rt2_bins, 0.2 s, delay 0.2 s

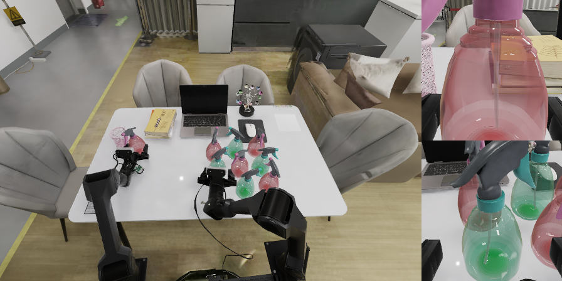R 351 -55 116, 93 -13 -34, -13 -99 0, 89. L 571 362 50, 99 -10 -6, -10 -100 -1, 82. Camera -115 0 864, 66 -3 -75, -5 -100 0

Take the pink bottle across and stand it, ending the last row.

0 125 135 139 125 132 144 1 122 114 144 127 129 120 71
